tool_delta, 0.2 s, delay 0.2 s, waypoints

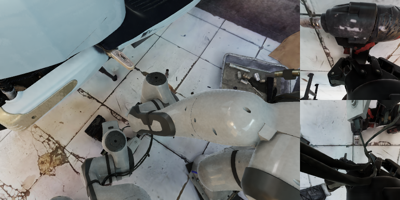R -15 862 261, -11 98 -14, -82 -1 57, 89. L -197 935 176, -24 96 17, -54 1 -84, 57. Camera 963, 0 92 40, 100 0 0

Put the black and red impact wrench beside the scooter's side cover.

R500499499500499499500 L509501500499503500460
